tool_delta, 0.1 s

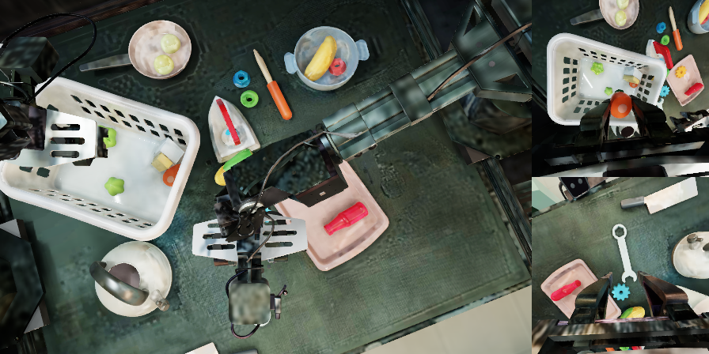R -21 611 -8, 1 94 -35, -100 0 -4, 47. L -251 529 140, 17 96 22, 99 -16 -6, 32. Camera 701, 0 98 19, 100 0 0

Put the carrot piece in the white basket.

R507503514506499491499 L504490502509495501485
